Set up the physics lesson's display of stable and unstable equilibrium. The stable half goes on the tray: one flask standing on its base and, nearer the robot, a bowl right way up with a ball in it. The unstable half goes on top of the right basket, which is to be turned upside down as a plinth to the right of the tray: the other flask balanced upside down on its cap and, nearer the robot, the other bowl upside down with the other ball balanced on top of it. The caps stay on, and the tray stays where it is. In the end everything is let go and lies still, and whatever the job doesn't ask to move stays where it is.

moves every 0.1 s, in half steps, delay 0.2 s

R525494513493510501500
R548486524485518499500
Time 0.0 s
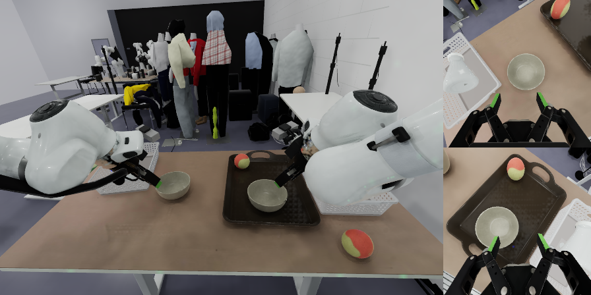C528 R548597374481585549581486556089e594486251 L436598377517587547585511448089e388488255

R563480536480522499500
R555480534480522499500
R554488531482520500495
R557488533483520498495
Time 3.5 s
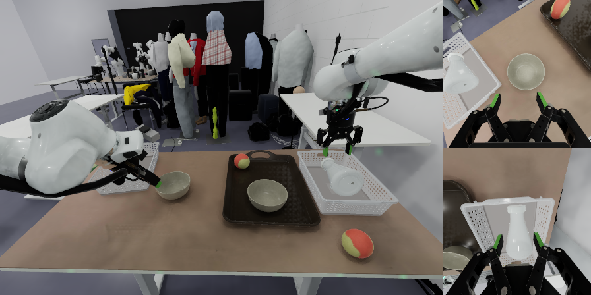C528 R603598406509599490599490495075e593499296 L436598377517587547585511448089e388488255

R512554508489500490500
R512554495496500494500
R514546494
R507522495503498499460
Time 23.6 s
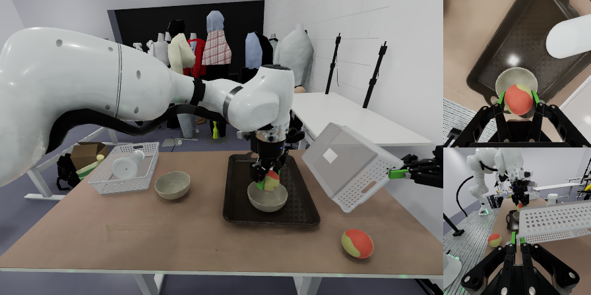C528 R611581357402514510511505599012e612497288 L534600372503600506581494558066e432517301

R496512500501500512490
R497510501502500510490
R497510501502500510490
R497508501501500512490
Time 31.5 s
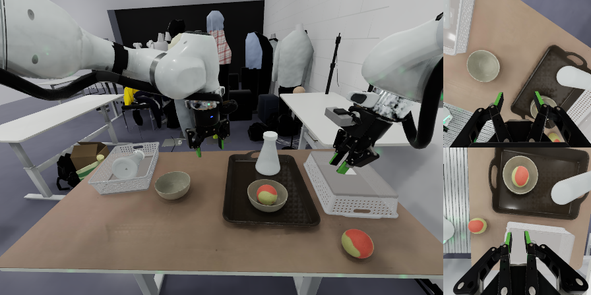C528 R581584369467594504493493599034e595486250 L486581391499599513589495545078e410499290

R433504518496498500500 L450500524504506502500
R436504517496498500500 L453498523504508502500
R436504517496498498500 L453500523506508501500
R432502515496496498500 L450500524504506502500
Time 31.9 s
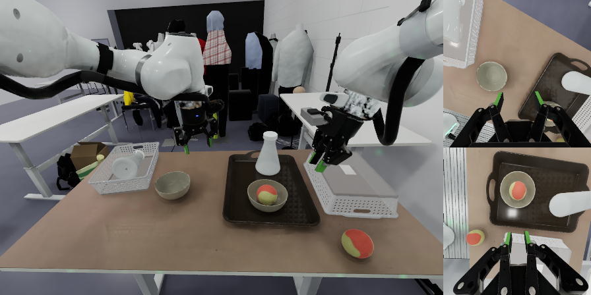C528 R567584372468595502491495599034e594486255 L475581396499599516591495541078e406497289

R433502513 L450502524504508502500
R437504513498498499500 L452502525504508502500
R435506514499496497500 L451502522504506502500
R433504513 L452502521504506502500
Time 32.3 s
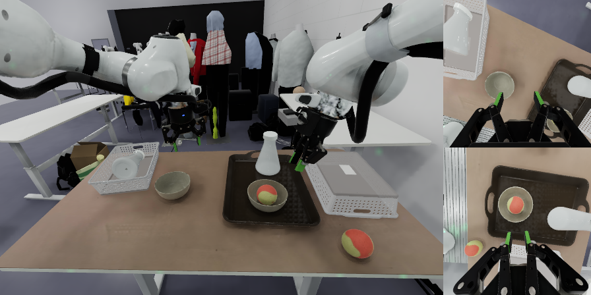C528 R553585375468595499488497599034e592487261 L465581401498598518593495536078e403496287

R434504512499496497500 L453502523504508502500
R436504511500496496500 L452506525504508500500
R435506510 L450506524504508500500
R432506511502496496500 L451504522504508502500
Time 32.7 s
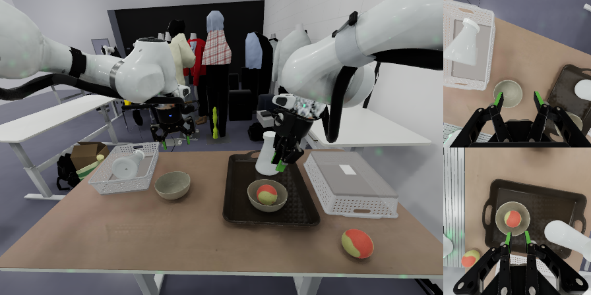C528 R539586377470595498485498599034e589488267 L454582406498598521595495532078e401495287

R436506508502494496500 L453506521504506502500
R436506508502496496500 L454506524504506502500
R434506507502496496500 L452508525505508503500
R434506507504494497500 L450506524504508502500
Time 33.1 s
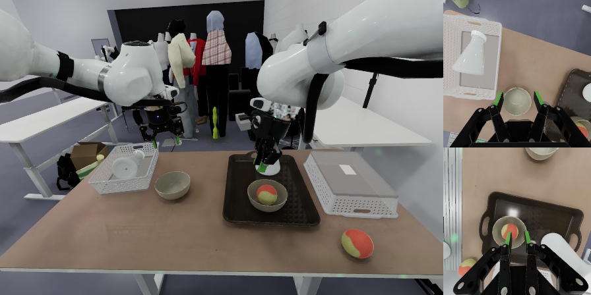C528 R525588378473596498482497598034e586489272 L444583411497597523596496528078e399495287

R432506506504494496500 L453508523504508502500
R433506504504494496500 L453508523504506502500
R434508503505494494500 L453510526504506502500
R436506504506494496500 L453512526504508502500
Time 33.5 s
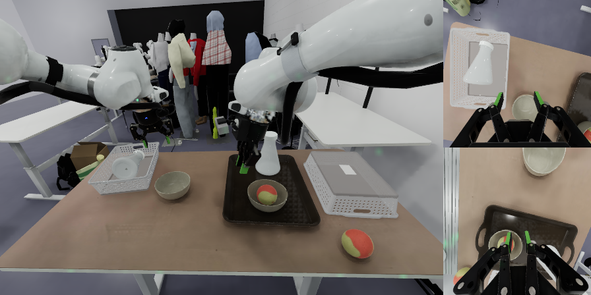C528 R511589379475597499477495597034e582491278 L433584415497597526597497523078e397495287

R435508501507494495500 L453514528504508500500
R434508498507494495500 L453514526504508500500
R434508498507494495500 L454514524504508502500
R434508498509494496500 L453514526504506502500
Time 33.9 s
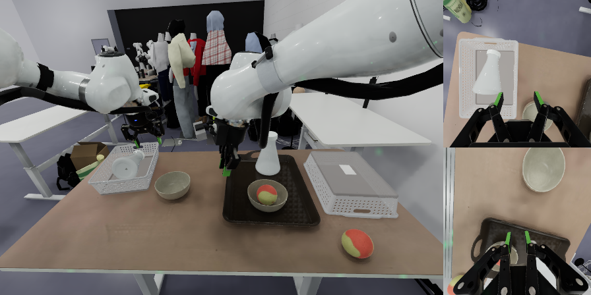C528 R497591379479598502472492596034e578494282 L422587420497596529598497518078e395495289

R436508497510492494500 L455514527504506502500
R434508494512492495500 L453514526504508502500
R434508494512492495500 L455514527504508502500
R436510495512492495500 L455516527504506502500
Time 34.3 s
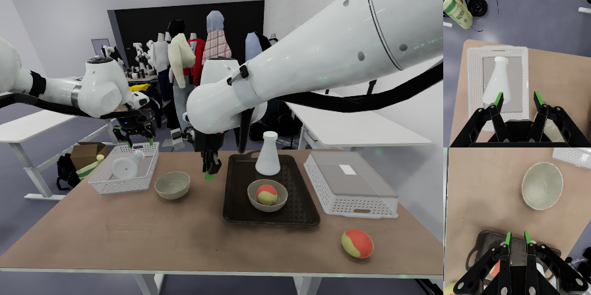C528 R482593377482598508466486593034e572497286 L412589424497595531599498514078e393496291

R463506497506496496500 L473510518
R470504498506496496500 L479508516502504501500
R471502499509494496500 L479504516504506502500
R456506489509494496500 L470510521504506502500
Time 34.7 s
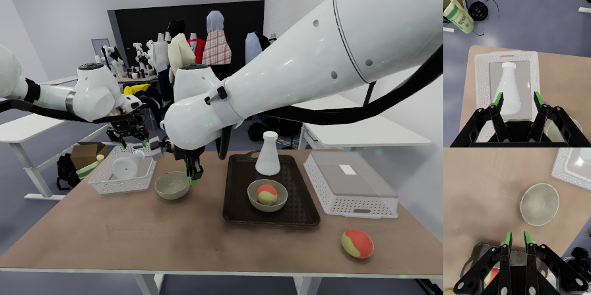C528 R471595376484598513461482590034e567500288 L404592428497594533599499510078e391497294

R473506496505498498500 L482508513
R488500505505498498500 L493504510
R486500502505498498500 L490502511
R479504494504498497500 L486506511502502501500
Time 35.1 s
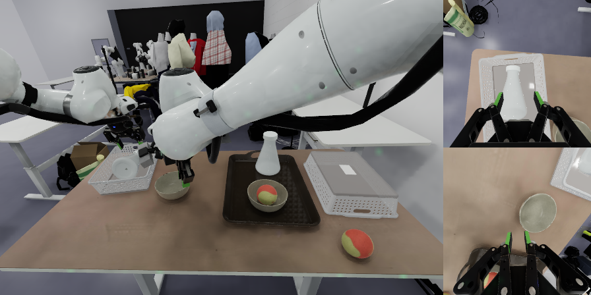C528 R465596374486597518457478588034e564502289 L400593430497594534600500508078e390498295

R481504497504498497500 L486506511
R489500504 L493502510502504501500
R489500499503498499500 L491502509
R488502496504498497500 L490504511
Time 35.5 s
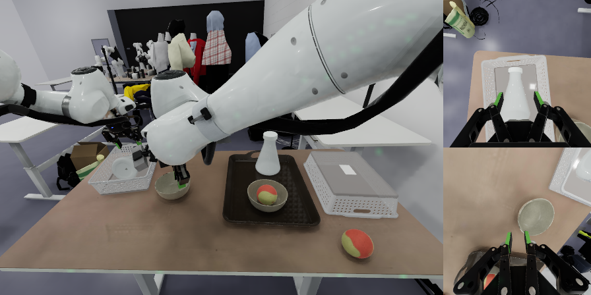C528 R461596374487597520455476586034e562503289 L397594432497594535600500507078e390498296

R489502499 L490506511
R493500501 L496504507
L500500504
R503498504 L502498505
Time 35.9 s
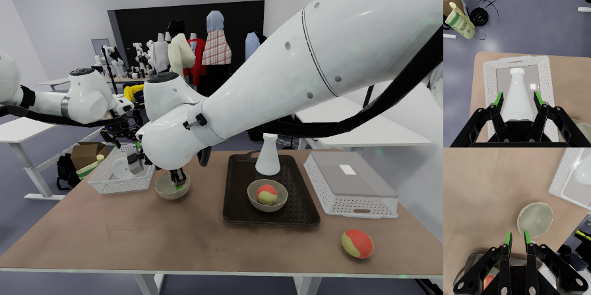C528 R459597373488597522454475585034e561504289 L395595432497594535600501506078e389499297

L503498504
L503500504
hold
hold
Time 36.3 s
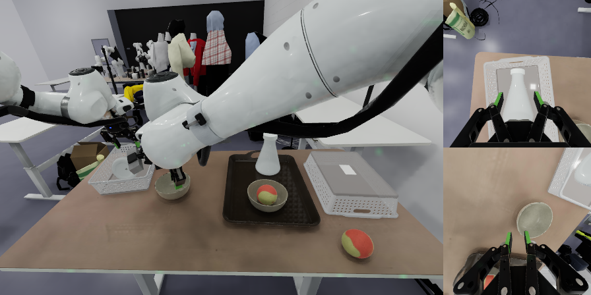C528 R459597373488597522454475585034e561504289 L395595433497594535600501506078e389499297

hold
hold
hold
hold
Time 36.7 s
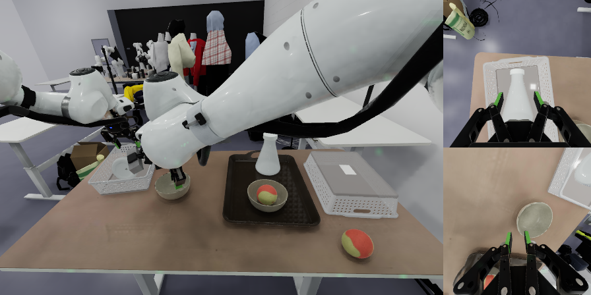C528 R459597373488597522454475585034e560504290 L395595433497594535600501506078e389499298

R496518503 L498522508
R494536508 L496544516
R489552513 L495560524
R490550515 L495554524503502499500
R494526508 L497528514
R495520506 L499522511
